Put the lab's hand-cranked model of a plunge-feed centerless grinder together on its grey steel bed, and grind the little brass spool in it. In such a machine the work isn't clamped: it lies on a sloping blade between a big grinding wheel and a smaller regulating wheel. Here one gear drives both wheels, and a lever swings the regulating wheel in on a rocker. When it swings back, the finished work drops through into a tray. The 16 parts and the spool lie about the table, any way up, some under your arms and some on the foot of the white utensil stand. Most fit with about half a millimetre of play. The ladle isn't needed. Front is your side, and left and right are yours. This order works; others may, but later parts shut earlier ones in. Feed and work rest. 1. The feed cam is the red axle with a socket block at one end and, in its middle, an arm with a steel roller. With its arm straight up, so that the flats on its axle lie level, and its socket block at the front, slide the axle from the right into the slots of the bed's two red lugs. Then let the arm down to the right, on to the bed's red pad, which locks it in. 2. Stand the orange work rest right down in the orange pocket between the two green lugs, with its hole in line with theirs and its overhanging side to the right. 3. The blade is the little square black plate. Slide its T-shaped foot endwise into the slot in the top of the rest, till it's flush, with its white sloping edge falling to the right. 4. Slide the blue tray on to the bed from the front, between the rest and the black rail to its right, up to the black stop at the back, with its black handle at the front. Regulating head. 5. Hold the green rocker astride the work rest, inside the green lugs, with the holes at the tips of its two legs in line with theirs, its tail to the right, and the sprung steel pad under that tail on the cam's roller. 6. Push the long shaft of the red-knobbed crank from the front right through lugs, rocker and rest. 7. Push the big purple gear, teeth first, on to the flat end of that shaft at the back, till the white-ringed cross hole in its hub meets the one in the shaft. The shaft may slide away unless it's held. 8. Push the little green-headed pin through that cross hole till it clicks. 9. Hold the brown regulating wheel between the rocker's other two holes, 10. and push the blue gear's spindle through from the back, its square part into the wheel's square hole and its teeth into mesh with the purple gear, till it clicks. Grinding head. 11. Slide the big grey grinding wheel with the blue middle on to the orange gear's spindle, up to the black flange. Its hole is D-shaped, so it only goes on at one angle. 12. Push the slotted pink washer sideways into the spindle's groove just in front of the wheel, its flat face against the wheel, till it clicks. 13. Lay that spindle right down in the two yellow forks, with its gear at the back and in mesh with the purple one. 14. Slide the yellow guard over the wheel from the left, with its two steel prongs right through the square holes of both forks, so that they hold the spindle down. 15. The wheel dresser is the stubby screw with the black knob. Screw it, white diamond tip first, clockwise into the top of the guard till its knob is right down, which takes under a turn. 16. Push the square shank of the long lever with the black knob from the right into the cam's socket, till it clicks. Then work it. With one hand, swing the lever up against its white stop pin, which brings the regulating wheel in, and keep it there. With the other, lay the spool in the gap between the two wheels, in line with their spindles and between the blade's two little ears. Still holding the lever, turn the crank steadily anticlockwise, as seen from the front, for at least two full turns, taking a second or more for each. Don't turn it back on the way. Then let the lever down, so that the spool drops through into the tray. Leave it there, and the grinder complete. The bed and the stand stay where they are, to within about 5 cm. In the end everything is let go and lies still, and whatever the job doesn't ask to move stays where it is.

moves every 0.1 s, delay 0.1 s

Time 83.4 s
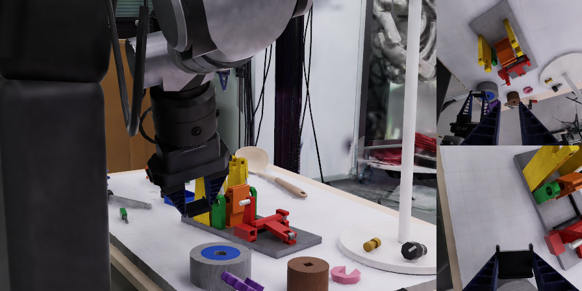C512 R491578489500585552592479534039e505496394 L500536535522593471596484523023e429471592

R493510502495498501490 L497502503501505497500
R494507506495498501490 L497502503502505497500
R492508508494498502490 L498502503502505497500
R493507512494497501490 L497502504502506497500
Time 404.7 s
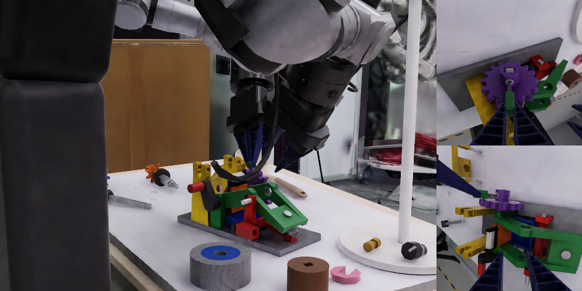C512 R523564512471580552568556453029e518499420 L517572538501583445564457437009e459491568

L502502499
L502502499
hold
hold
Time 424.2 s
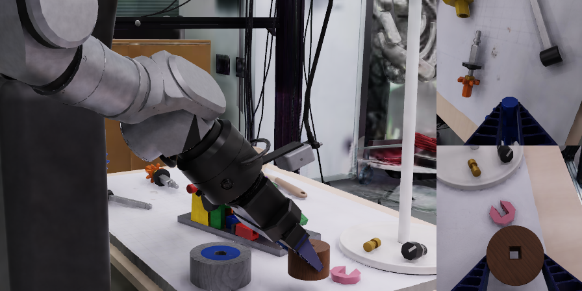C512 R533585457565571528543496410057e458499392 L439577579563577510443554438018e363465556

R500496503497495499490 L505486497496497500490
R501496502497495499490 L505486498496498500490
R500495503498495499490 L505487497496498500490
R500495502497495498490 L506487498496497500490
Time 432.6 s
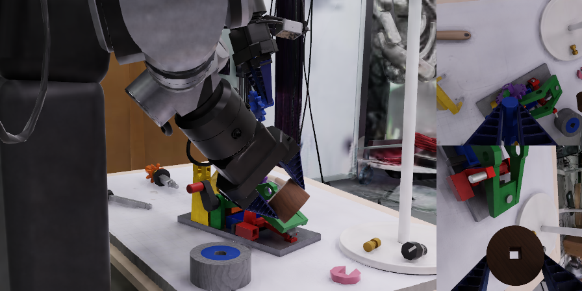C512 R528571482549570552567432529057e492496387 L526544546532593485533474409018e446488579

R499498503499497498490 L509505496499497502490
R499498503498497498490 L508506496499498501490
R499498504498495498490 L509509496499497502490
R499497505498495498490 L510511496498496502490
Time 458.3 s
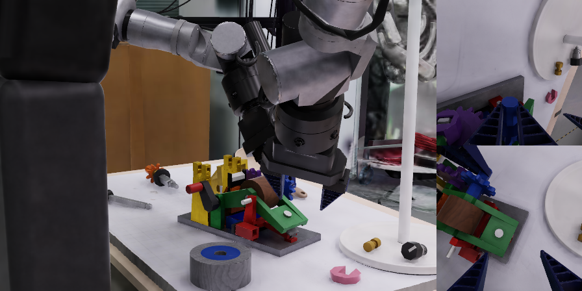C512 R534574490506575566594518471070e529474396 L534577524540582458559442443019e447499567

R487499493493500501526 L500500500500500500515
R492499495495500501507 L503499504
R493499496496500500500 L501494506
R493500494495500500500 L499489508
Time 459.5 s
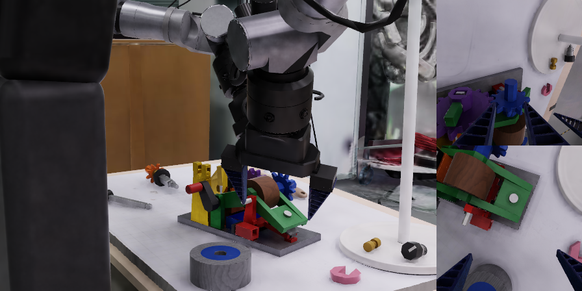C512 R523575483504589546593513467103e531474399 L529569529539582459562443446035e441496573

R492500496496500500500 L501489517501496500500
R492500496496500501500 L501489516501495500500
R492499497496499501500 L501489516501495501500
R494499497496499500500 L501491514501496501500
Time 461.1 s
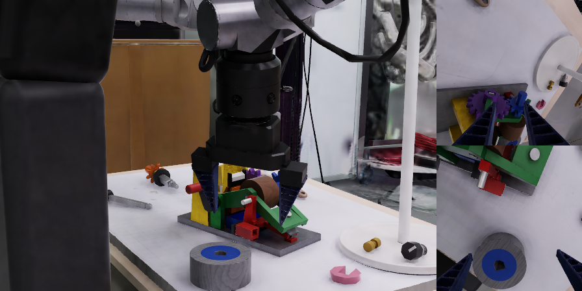C512 R511576475502597523593507464103e532479407 L525561550541585467577449463035e434489581

R494500496496500500500 L496496518501496500500
R493500495496500500500 L496495517501496500500e492499502
R493500496496499500500 L495496517501495501500e492500502
R494500496496500500500 L496496517500495501500
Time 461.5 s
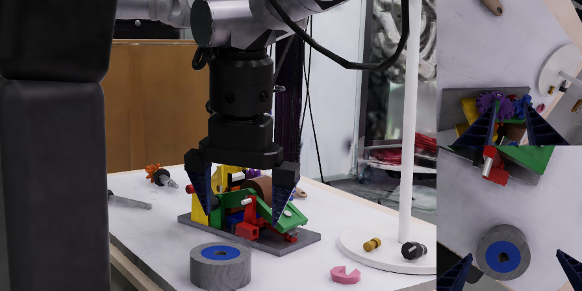C512 R509576473502598518593505463103e532481409 L523560555541586469580450467035e431488583

R493500496496500501500 L495496517501496500500
R493500496496500501500 L493497517501496500500
R494501496496500500500 L493497516501495500500
R494501495495499500500 L494496517501495501500
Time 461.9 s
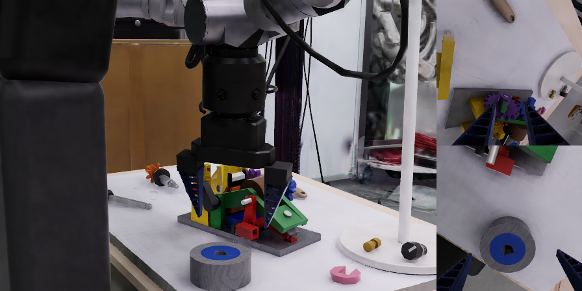C512 R506576472501599511593503463103e532483413 L519560560541587472583451472035e427487584

R494501495495499500500 L494496516501496501500
R495501496496500500500 L493496516501495500500
R494502495496500500500 L492497516501495500500
R495501495496500500500 L494497516501496500500
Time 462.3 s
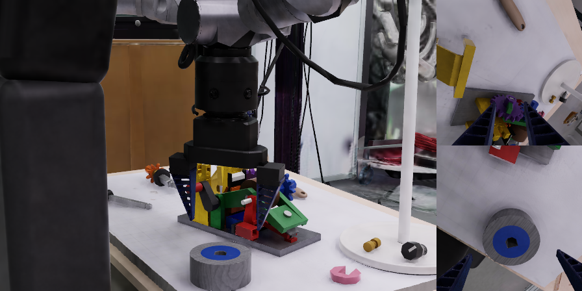C512 R503577470501600505593501463103e532485416 L515559565541587474585453477035e423486585

R496503497497500500500 L494497516500496500500
R499505499 L493497516500495500500
R500507499 L492497516501495500500
R499507498498500500500 L493497515501496500500
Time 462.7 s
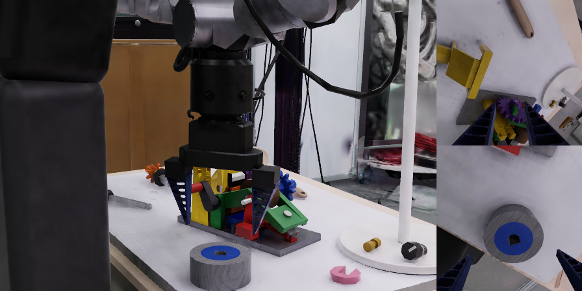C512 R502578469501600502593500463103e531486417 L512559569541588476587454482035e420484586

R498507498 L493497515501496500500
R499506498 L492497516501495500500
R499507498 L492497515501495500500
R499507498499499501500 L493497515501496500500
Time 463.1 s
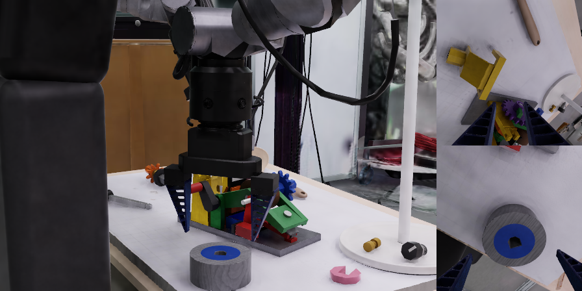C512 R502581469501600501593500462103e530487418 L508559573542588478588455487035e415483586

R499504499 L493497514501496500500
Re497504499 L492497515501495500500
Re497503499 L491498514501495500500
L492498515501496500500
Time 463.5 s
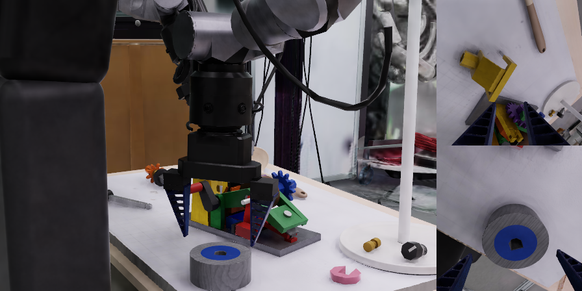C512 R501582468500600500593500463103e530488418 L503559577542589481590456493035e412481587

L492497515500496500500
L492497516501495500500
L491498516501495500500
L492498514501496500500e490499498
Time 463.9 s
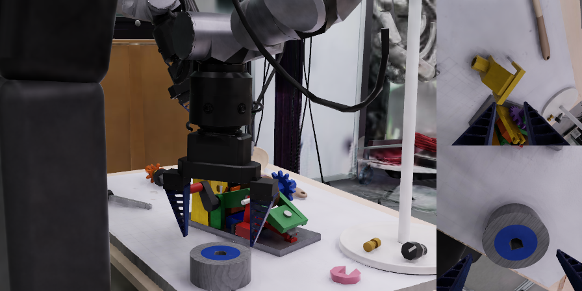C512 R501582468500600500593500463103e529488418 L499560581542589482590457499035e408479587

L492498514501496500500e490499498
L491499513501496500500
L490499513501496500500
L491499514501495500500
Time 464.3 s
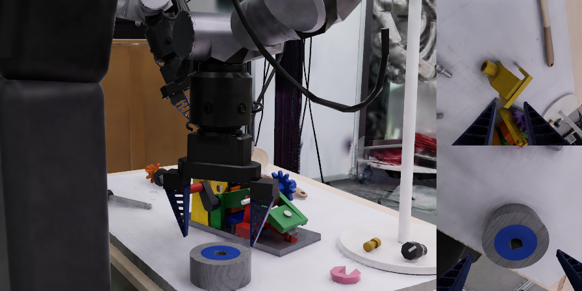C512 R501582468500600500593500463103e529488418 L494560586542590485591458504035e404478586

L491499514501495500500
L491499513501496500500
L491499513501496500500
L491499513501496500500
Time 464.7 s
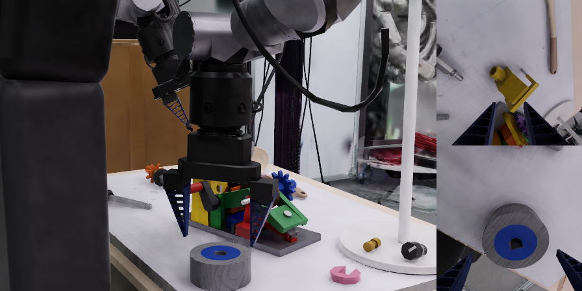C512 R501582468500600500593500463103e529488418 L490561589542590487591459510035e400477585

L491500513501495500500
L490500513501495499500
L489501512501496499500
L489501512501496500500
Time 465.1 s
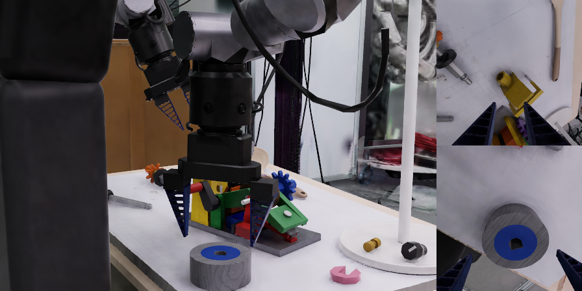C512 R501582468500600500593500463103e529488418 L485562592542590489590459515035e397476585

L490501512501496500500
L490501513501495500500
L489501513501495500500
L490501512501496500500
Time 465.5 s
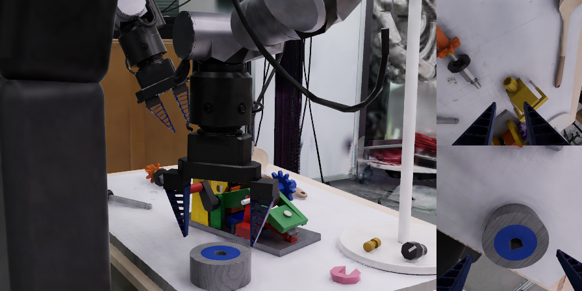C512 R501582468500600500593500463103e529488418 L480564595542590491589460521035e393474584

L490502511501496500500
L490503510501496500500
L489504509501495500500
L489504509501495500500
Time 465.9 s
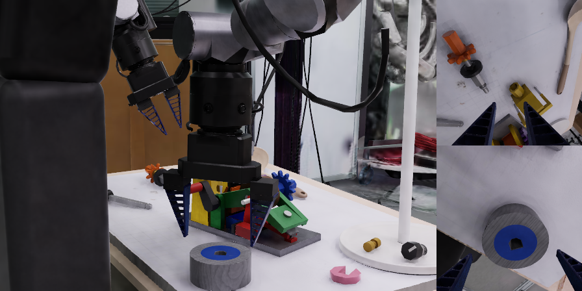C512 R501582468500600500593500463103e529488418 L475566597542590494588461527035e390474582

L489504508501496500500
L490504508501496500500
L489504509501495500500
L490504509501496499500
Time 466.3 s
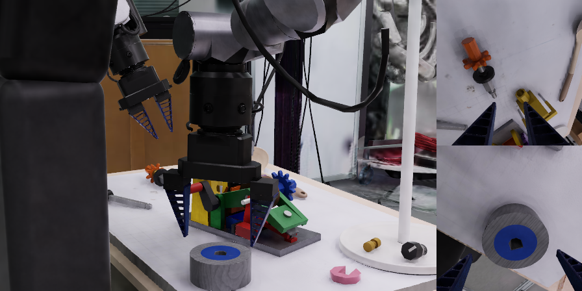C512 R501582468500600500593500463103e529488418 L470569599542591496586461533035e387473580

L490505508501496499500
L490505507501495500500
L490506507501495500500
L491505507501496499500
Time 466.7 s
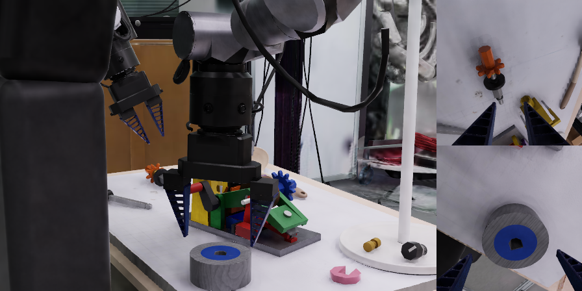C512 R501582468500600500593500463103e529488418 L465571600542591498584461537035e385473578

L491505507501496500500
L492504507501497500500
L493504507501497499500
L494503507501497499500
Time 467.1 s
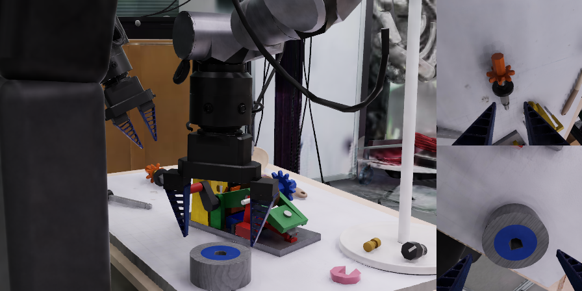C512 R501582468500600500593500463103e529488418 L461575601542591500582461542035e383474576

L495502506501497500500
L496502506
L498501506
L500501505501499499500
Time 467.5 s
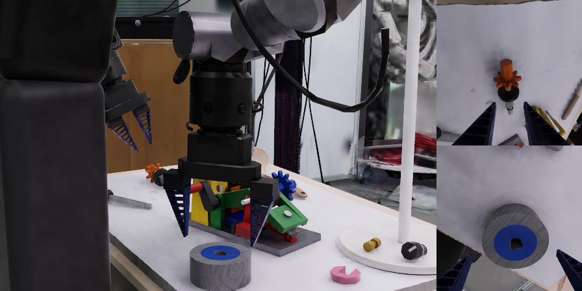C512 R501582468500600500593500463103e529488418 L459576601542591501581462544035e382475575

L501503505e500507496
L501504504501499500500
L502503506
L504501505
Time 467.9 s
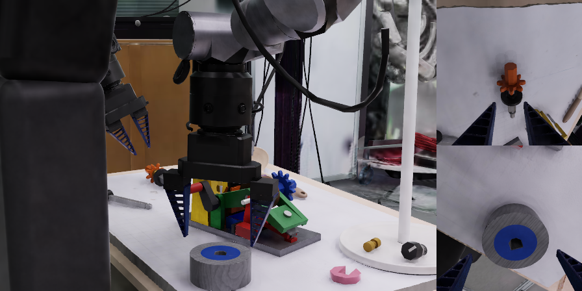C512 R501582468500600500593500463103e529488418 L458578602542591502581462545035e382477574

L502502504501499500500
L502503504
L503503504
L503502505
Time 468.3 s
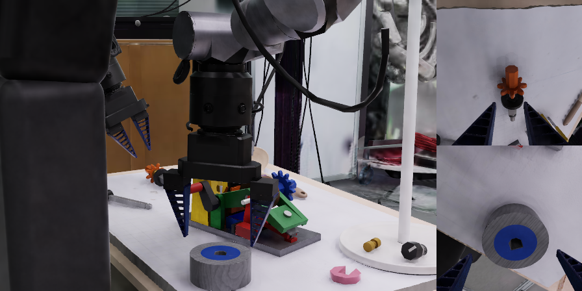C512 R501582468500600500593500463103e529488418 L458580602542591502580462546035e382478574

L503502505501499499500
L503503505
L502503504
L503502505
